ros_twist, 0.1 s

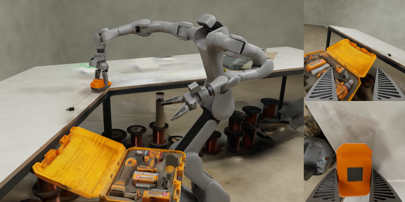R 551 -523 1079, 2 -2 -100, 46 -89 3, 97. L 350 239 1127, 93 -8 -37, 5 -95 32, 119. Camera 962 1690 1760, -32 -88 -34, -94 34 0

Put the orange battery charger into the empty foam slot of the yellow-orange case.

right_twist: {linear: {x: -0.061, y: 0.221, z: 0.081}, angular: {x: 0.37, y: -0.04, z: 0.60}}
right_gripper: {position: 0.080}
left_twist: {linear: {x: 0.011, y: -0.091, z: -0.023}, angular: {x: -0.08, y: -0.28, z: -0.49}}
left_gripper: {position: 0.119}
